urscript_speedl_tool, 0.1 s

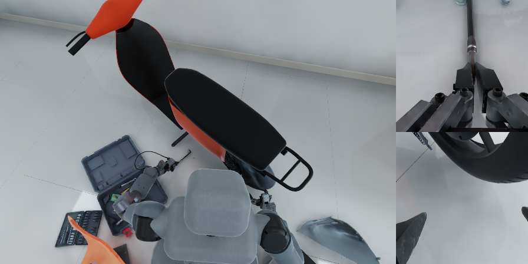R 404 1419 376, -14 59 80, 98 -1 18, 101. L -153 1499 624, 55 63 55, 71 0 -71, 6. Camera 1515, 0 86 52, 100 0 0

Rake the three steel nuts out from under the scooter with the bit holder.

speedl(in_tool([0.000, 0.000, 0.000, 0.00, 0.00, 0.00]), a=5) # right
rq_move(0) # right
speedl(in_tool([0.039, -0.006, -0.035, -0.02, -0.04, 0.02]), a=5) # left
rq_move(255) # left
